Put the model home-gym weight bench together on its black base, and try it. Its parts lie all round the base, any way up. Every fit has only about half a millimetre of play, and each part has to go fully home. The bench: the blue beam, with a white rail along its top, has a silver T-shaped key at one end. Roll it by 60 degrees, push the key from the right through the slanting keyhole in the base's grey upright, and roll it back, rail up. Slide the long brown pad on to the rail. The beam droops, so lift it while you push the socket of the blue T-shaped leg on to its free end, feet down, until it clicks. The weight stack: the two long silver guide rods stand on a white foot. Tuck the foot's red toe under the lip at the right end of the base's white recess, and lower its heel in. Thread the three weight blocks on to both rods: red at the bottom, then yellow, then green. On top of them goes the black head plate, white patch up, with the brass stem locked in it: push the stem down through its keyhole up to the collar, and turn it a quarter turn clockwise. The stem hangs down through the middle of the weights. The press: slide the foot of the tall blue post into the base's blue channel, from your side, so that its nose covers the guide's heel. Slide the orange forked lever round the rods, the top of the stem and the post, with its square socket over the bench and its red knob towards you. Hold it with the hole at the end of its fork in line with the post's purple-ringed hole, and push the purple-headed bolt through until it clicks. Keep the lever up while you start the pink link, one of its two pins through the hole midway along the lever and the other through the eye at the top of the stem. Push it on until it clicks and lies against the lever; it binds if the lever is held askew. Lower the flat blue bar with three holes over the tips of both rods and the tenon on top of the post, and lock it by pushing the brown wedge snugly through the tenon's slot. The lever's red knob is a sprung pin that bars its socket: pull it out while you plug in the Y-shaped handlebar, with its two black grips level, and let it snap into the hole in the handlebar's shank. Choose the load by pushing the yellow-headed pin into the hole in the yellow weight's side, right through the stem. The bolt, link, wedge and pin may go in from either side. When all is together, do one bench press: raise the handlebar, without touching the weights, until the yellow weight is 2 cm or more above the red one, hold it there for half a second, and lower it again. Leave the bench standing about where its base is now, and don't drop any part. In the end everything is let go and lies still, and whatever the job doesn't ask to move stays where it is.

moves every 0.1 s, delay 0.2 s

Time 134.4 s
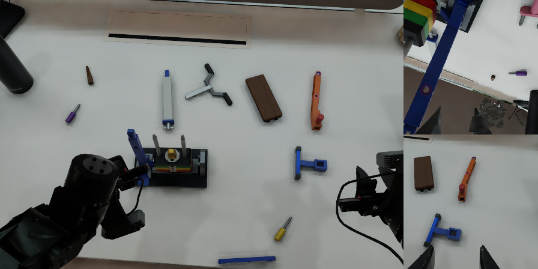C566 R573651312495552585600498507038 L457654308504570571414538467027

R491529560511506502500 L481492485498473466500
R490535556510505502500 L483493486498473466500
R492538546508505502500 L485494488498473465500
R493539538507504501500 L486494488498473465500
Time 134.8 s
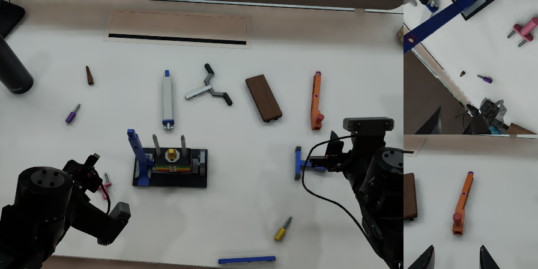C566 R570667335499545590600499501038 L448650303507569572453566441027

R496531526506503501500 L487495490498473465500
R498524517504502501500 L487495490497474465500
R500509509503502501500 L489495491497474464500
R501501504 L490494492498474464500
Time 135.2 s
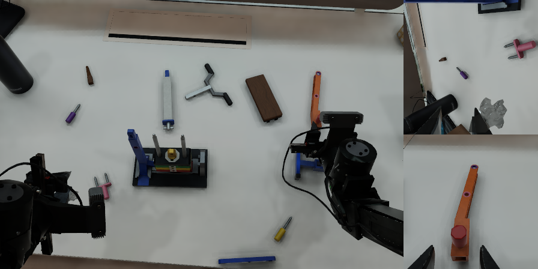C566 R568682346502540592600500498038 L441647298510567573506573432027

R501497501 L491494493498474464500
R500498500 L491494493498475464500
L492494493498475464500
L492494494498476463500
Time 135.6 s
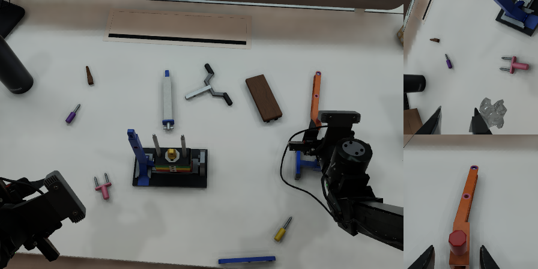C566 R568682347502539592600500498038 L436645295513564576558557442027

L492493495498476463500
L493493495498477463500
L495494496498481468500
L497495497498485474500
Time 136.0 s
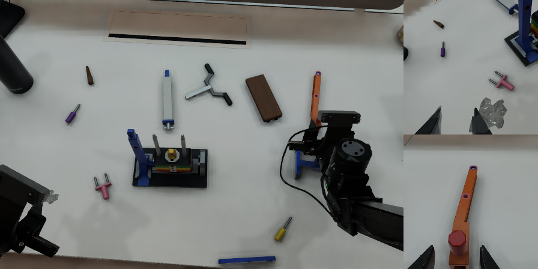C566 R568682347503539592600500497038 L432642292515560579591522466027

L500497499499492485500
L502499500500497493500
L502500501
L502499502
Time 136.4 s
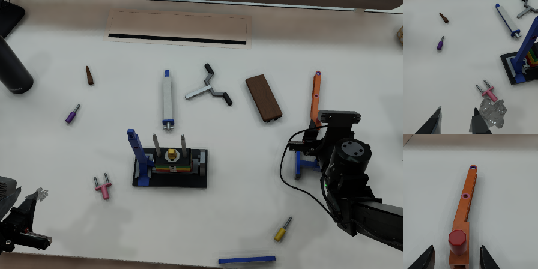C566 R568682347503539592600500497038 L431641291517558580598501479027

L502499502
L501498502
L501498502
L501499501
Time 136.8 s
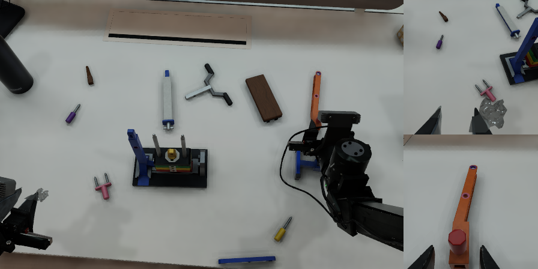C566 R568682347503539592600500497038 L431641291517558580598500479027

hold
hold
hold
hold
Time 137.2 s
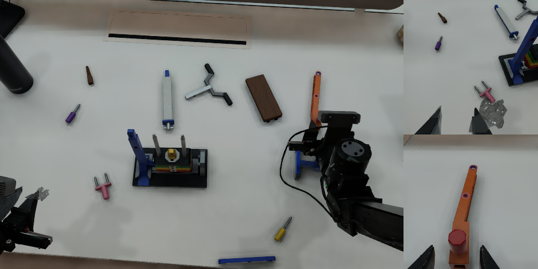C566 R568682347503539592600500497038 L431641292517557580598500479027

R501506507
R501511513
R501512512
R501512510
R501509510
R501508509500499499500
